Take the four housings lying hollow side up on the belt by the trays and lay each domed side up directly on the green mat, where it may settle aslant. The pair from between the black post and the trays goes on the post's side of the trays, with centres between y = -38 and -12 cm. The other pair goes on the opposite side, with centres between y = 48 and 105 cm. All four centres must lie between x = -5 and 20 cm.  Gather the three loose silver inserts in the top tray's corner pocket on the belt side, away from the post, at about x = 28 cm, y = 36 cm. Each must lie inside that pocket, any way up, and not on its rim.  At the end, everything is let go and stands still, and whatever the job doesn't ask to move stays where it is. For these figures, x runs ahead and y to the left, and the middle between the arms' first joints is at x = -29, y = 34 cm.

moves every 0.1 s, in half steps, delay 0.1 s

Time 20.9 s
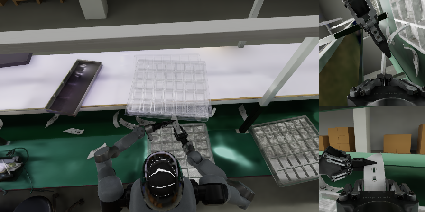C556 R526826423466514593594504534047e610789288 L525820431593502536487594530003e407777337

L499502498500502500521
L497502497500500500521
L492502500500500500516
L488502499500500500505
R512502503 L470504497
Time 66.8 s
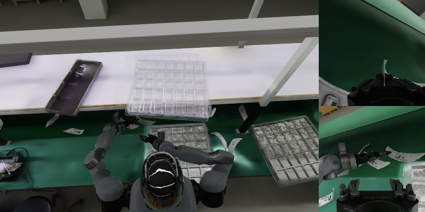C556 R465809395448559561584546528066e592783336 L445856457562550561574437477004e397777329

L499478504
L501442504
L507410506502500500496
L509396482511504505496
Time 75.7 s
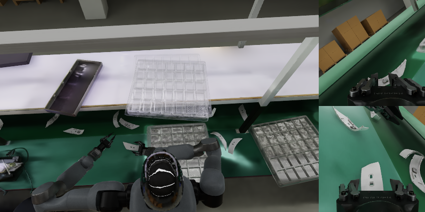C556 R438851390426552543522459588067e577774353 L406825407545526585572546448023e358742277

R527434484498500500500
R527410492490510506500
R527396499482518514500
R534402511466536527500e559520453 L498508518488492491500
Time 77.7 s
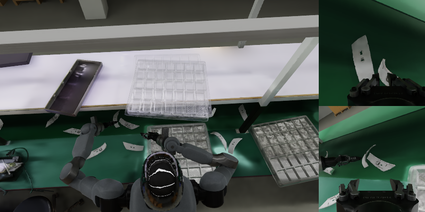C556 R465808400439556556578553533067e597784330 L401842442543567560586449496019e374766309

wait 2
L497502505496502501500
L496504509493504502500
L499508518491504502500
L504516517489504501500
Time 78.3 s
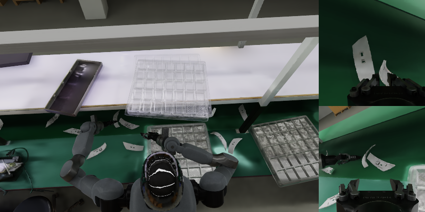C556 R465808399439556556578553533067e597784330 L401843444543570558587450496019e375764313

L509524523491504502500
L510534525491504502500
L516538527494502500500
L514536526
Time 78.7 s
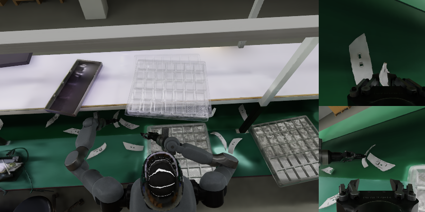C556 R465808399439556556578553533067e597784330 L404847449544573552587450496019e379760324

L510530517
L511522513
L504512509500500500481e510488519
L503508505500500500481e502482515
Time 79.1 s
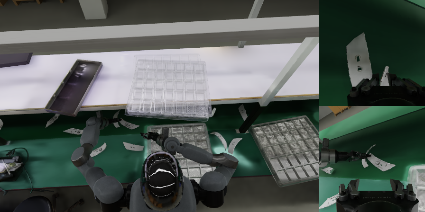C556 R465808399439556556578553533067e597784330 L407852453544573552587450496014e384762330

L496506499500500502490
L497504497
L495504497
L495504497
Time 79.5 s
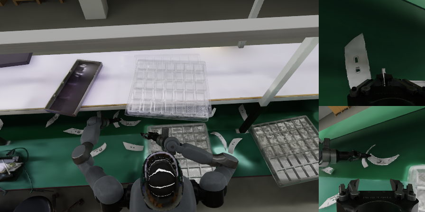C556 R465808399439556556578553533067e597784330 L408852453545573552586450496004e385760332

L497504497
L497504497
L497504497
L497504497
L496504499
L496504499
L496504499
L496504499
L498502500
L498502500
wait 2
L500492498
L505482495
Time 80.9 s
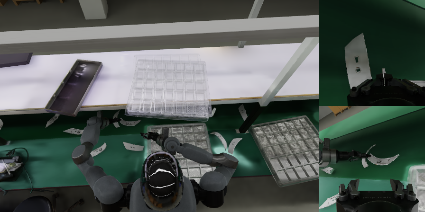C556 R465808399439556556578553533067e597784330 L407853453544573552587450496004e384759331

L513460489508506508496
L528438488517512515496
L553420476533522525496e429454430
L573410465545530534497e428448418
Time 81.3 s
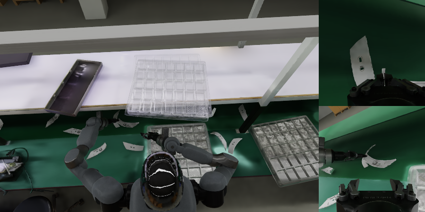C556 R465808399439556556578553533067e597784330 L404846450536575556592463490004e376756323

L594420437547536541497
L609424426551538544497
L612430417551540544497
L608430416551538544497
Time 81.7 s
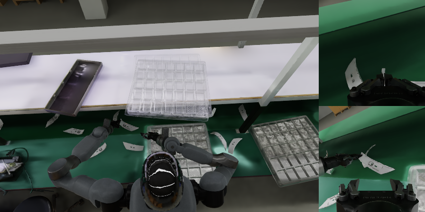C556 R465808399439556556578553533067e597784330 L413832439524562575593508464003e364746306

L596434423550536546497
L590438430548536545497
L570446443548534545497
L558452451548534547497
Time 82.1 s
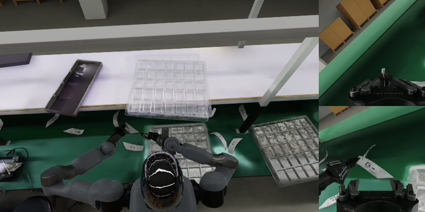C556 R465808399439556556578553533067e597784330 L427820425524539589569557456003e360742297

L548456456547532549497
L543456459550532548497e498508483
L543474459548530553497e501516488
L537490460547526559497
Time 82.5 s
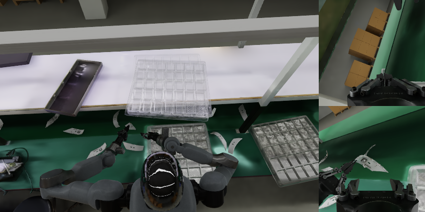C556 R465808399439556556578553533067e597784330 L436811416536515592528592474003e359743294

L550508459548524564497
L552530457546520569497
L556542456546520571497
L552540459547518574497
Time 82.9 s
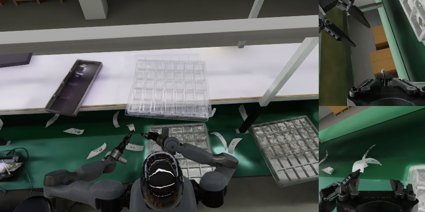C556 R465808399439556556578553533067e597784330 L447814406549503587475596511003e361747296

R488508514498500501500 L549542463545516573497
R477518527495500505500 L548536465546518571497e510546469
R471522534492500506500 L535528474534512554497
R473524534492500506500 L520520486529506542497e509544449
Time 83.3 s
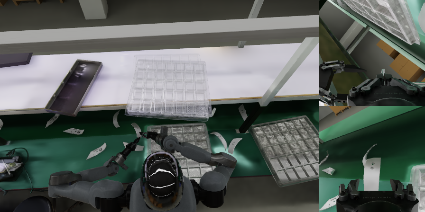C556 R463810402437556554577556531067e595785331 L458823396561503579437562547003e363754296

R484512523 L506502501514500518497e506524475
R496506509 L495496511
R498498501 L497492512
R496498501 L497490512
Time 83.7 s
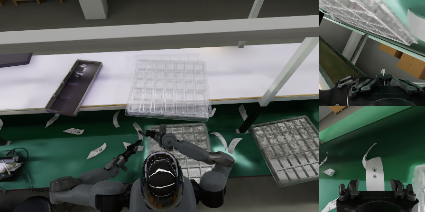C556 R460812406436556553576558530067e592786333 L460825394563505578430548553003e364758290

R496498501 L497490512
R498498501 L497490512
L500494508
L501496504
L501496502
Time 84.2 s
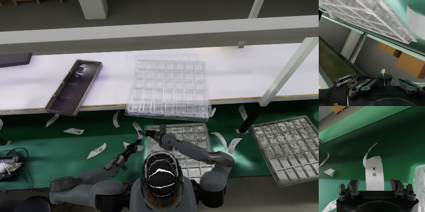C556 R460812406436556553576558530067e592786333 L459824395562504579430548553003e364758290

hold
hold
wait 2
R498498508499498498500
R497494514497494495500
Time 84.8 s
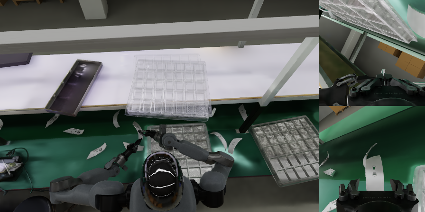C556 R460812406436556552576558530067e591785333 L459824395562504579430548552003e364758290

R493492527498494493500
R492496533498494493500
R483504533499494496500
R479510534499496498500
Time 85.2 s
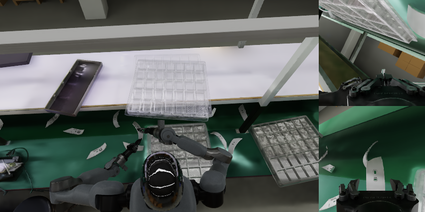C556 R458811410436560548576556533067e588783339 L459824395562504579430548552003e364758290

R477520527
R476524523e481484528
R480524514e487482526
R489518512
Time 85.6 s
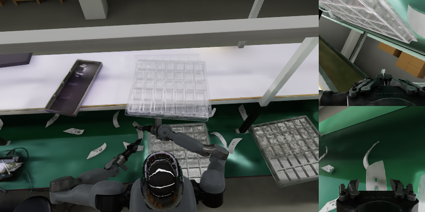C556 R453815416435561546576556534067e584781343 L460824395562504579430548552003e364758290

R493512504500500498465
R495506503500500498465
R498502501500500498475
R500502500500500500492e502492507
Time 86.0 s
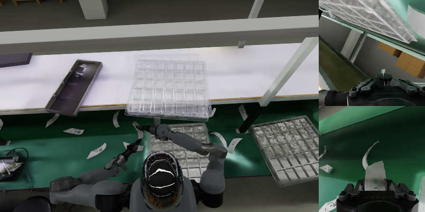C556 R451816417436561546576555534037e583780345 L460824395562504579430548552003e364758290

Re503492505
R504504501
R504504501
R502502500
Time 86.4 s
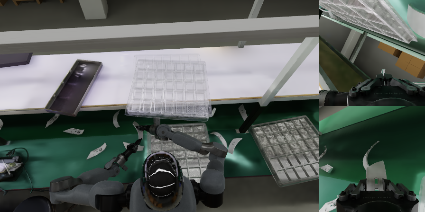C556 R451816417435561546576555534033e583779346 L460824395562504579430548552003e364758290

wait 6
R500500500500500500527
R500500500500500500527
R500500500500500500519
R500500500500500500506
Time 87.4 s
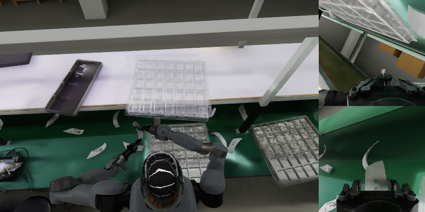C556 R451817417435561546576555534057e583779346 L460824395562504579430548552003e364758290

hold
hold
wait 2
R500502500502504500500
R500506498503506503500
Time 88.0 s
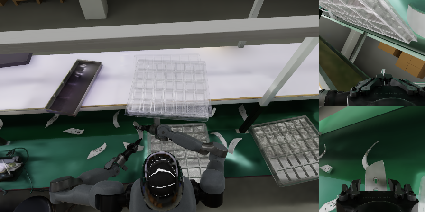C556 R452817417436561547576555533060e583780345 L459824395562504579430548552003e364758290

R495510488504508507500
R497512489508512510500
R497512487506510508500
R497512487502508507500
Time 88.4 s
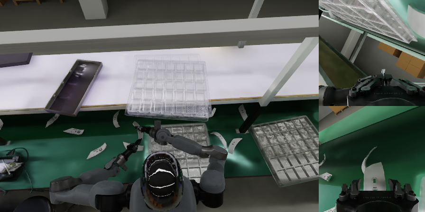C556 R451818417437555554576557531060e584783342 L459824395562504579430548552003e364758290

R497502495501504504470
R497500495500500502470
R498496500502500500479
R498498500502500500483
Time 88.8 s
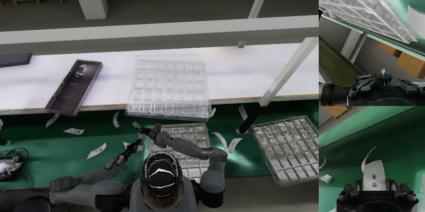C556 R451819415437554556576559529048e584785340 L460824395562504579430548552003e364758290

R498498500502500500483
R500498500500500500483
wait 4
L499500498500500500521
L497500497500500500521
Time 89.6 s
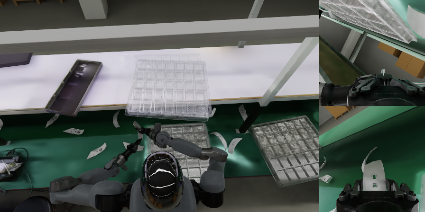C556 R451819415437554556576559529048e584785340 L459824395562504579430548552005e364758290

L494502492500500500517
L494502490500500500505e501510473
L485502478e498504460
L475500467
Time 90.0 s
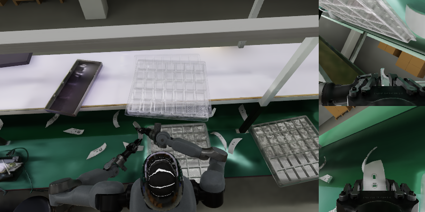C556 R451819415437554556576559529048e584785340 L458824394561504579430548553023e364758287

L458500461492498490500
L444500459486496480500
R495508478512490493490 L434504483469490459500e491480463
R490514456525478484490 L429506513452484438500e496488468
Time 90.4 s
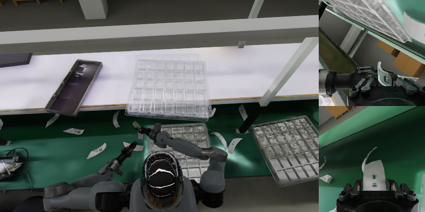C556 R451819415437553556576557531048e584784340 L448823387559503580436562545023e361753282

R479530418538460472490 L426502531446482429500
R476534399548450465490 L425504537443482424500
R474542384551446461490e515486506 L423504536443480422500
R472540384553444462490e505486512 L423504536443480422500
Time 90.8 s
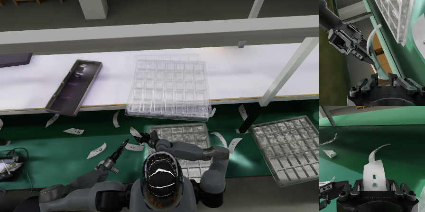C556 R447824400432550554571525566048e588780342 L433824393550508586479598503023e360750278

R474542382551444461490 L425504537441482421500
R476540383553444460490 L424504539441482423500
R475542397548452467490 L424500541444482426500
R476550407538458470490 L426502539444482426500
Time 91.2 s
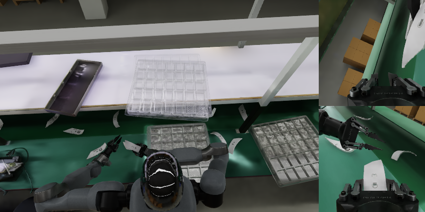C556 R442831378427550546540476589048e586776347 L417825401545519587540583461023e358744278

R488566443523474481490 L441502530458486444500
R494574474510488492490 L453498523471490460500
R502576492503496495490 L475502510485494480500
R500564492 L488498505
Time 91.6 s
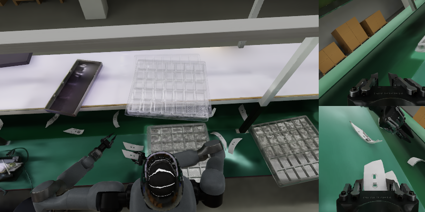C556 R439843368426552543522458588048e581775350 L407825407546526585571548448023e358741279

R499542496
R499528496 Le502508492
R497516495498498500521 Le502510492
R498512493498498501521 L502504499
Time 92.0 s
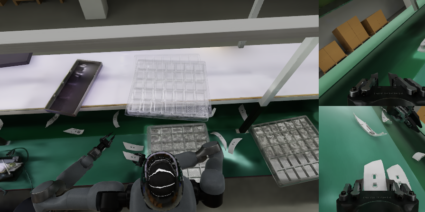C556 R439851368426552542521458588050e579778349 L406825407545526585571547448023e358741278

R499508496500500502517 L502504499
R501506496500500500505
R501504496
R499502498
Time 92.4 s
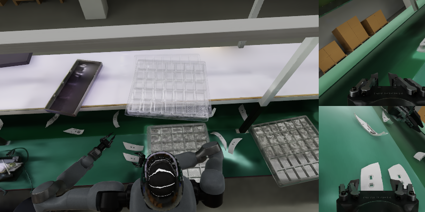C556 R439851368426552542521459589068e579778349 L406825407545526585571547448023e358742278

R499502498
hold
hold
hold
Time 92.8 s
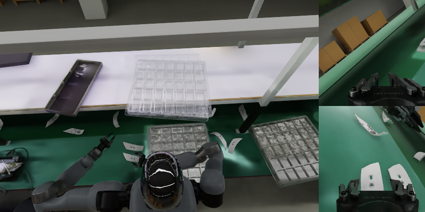C556 R439852368426552542521459589068e579778349 L406825407545526585571547448023e358742278

hold
R508492494
R515482489
R533458484
R545438478500500498500
R555420471
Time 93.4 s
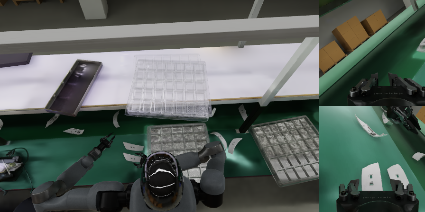C556 R444847365426553542521459589068e584776348 L406826407545526585571547448023e358742278

R558406465
R549420471
R536436478
R519466490
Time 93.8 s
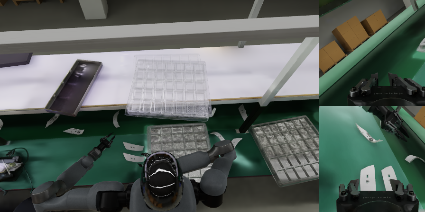C556 R454832359426553541520459589068e595769347 L406826407545526585571547448023e358742278

R506486500
R501496502
R501498502
R501498502e500492506
R501498502e500492506
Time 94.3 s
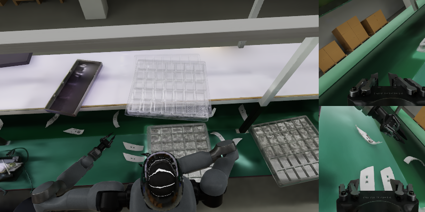C556 R456829358426553542520459589068e598767346 L406826407545526585571547448023e358742278

hold
hold
hold
hold
hold
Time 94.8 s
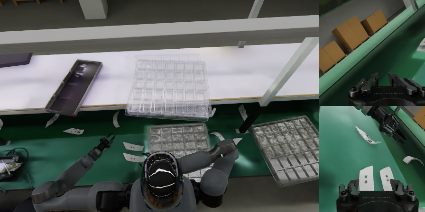C556 R456829358426553542520459589068e598766347 L406826407545526585571547448023e358742278

hold
hold
hold
hold
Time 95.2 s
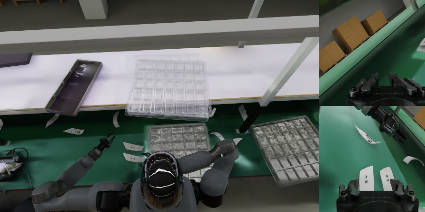C556 R456829358426553542520459589068e598766347 L406826407545526585571547448023e358742278

hold
hold
hold
hold
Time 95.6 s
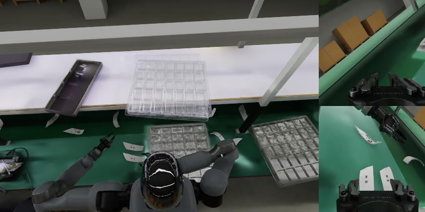C556 R456829358426553542520459589068e598766347 L406826407545526585571547448023e358742278

hold
hold
hold
hold
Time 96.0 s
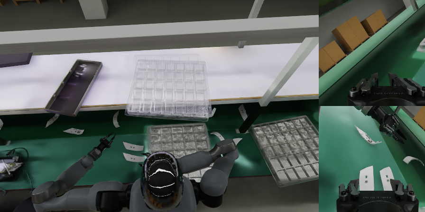C556 R456829358426553542520459589068e598766347 L406826407545526585571547448023e358742278

done
